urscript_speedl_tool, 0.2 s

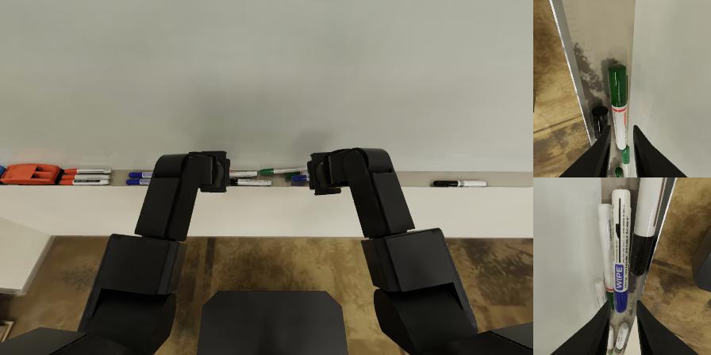R 126 568 325, -20 90 39, 8 41 -91, 25. L -117 576 343, 16 86 48, 1 -48 88, 22. Base. Camera 622, 0 87 50, 100 0 0

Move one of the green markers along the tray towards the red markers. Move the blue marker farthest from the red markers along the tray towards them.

speedl(in_tool([-0.024, -0.011, 0.015, 0.03, -0.08, -0.03]), a=5) # right
rq_move(193) # right
speedl(in_tool([-0.001, 0.011, 0.017, -0.04, -0.04, -0.05]), a=5) # left
rq_move(202) # left
set_base([0.000, 0.000, 0.00])
